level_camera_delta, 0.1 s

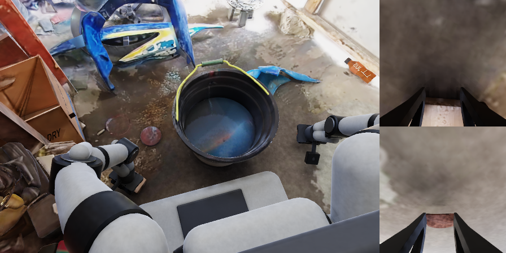R 445 932 401, 2 96 26, -99 0 10, 30. L -231 948 201, -16 95 -28, -86 1 51, 39. Camera 971, 0 90 43, 100 0 0

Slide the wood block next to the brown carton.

R500500500500500500491 L504500532512486494499
